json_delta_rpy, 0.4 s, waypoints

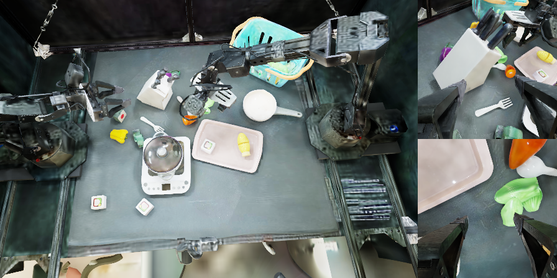R 118 -61 47, -4 2 -100, 69 73 -1, 58. L 116 216 144, 36 -87 -34, -83 -47 31, 62. Camera -300 -20 808, 36 -2 -93, -7 -100 -1

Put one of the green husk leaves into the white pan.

{"right": {"position": {"x": 42.1, "y": 8.7, "z": -11.4}, "rotation": {"roll": -4.1, "pitch": -4.8, "yaw": -2.7}, "grip": 0.94}, "left": {"position": {"x": 0.1, "y": -0.1, "z": 0.3}, "rotation": {"roll": 0.0, "pitch": -0.1, "yaw": 0.0}}}
